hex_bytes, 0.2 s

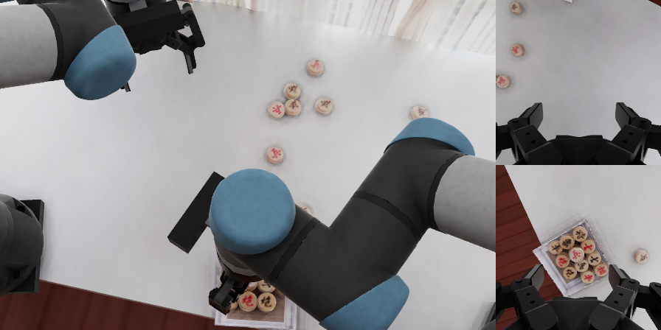R 2 850 157, 0 100 0, 55 0 84, 77. L -127 830 425, 10 94 -32, -95 0 -31, 84. Camera 958, 0 94 33, 100 0 0

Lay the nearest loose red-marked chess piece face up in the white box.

8018017E8800800800014800800800800800800016
